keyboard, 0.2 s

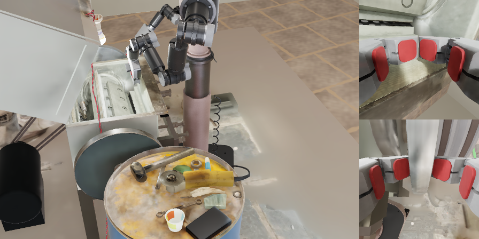R -333 1400 2379, -60 78 -16, -25 0 97, 14. L -257 1350 2144, -9 80 59, -25 -59 77, 0. Base. Head 24 60. Camera 1378, 0 61 79, 100 0 0

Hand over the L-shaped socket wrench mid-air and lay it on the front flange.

R> d2 f4 w1 x1
